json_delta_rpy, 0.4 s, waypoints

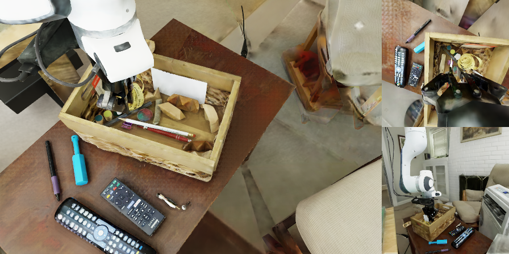R 349 34 90, -3 -9 -100, -49 87 -6, 18. Camera 641 -85 545, -31 33 -89, 74 68 -1

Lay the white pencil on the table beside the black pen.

{"arm": {"position": {"x": 7.9, "y": -2.7, "z": -15.2}, "rotation": {"roll": -0.3, "pitch": -0.4, "yaw": 0.2}}}
